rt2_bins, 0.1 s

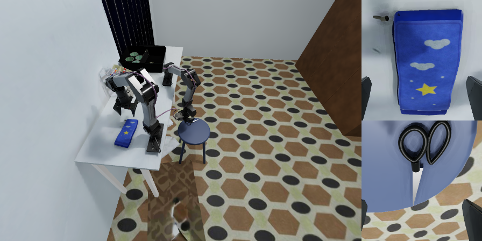R -204 -127 -298, 1 -2 -100, 54 -84 2, 87. L 198 193 94, 0 -8 -100, -100 7 0, 86. Camera -197 831 846, 5 -63 -78, -100 -7 0

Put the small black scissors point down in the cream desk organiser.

0 128 128 126 128 129 127 1 128 128 128 128 128 128 0
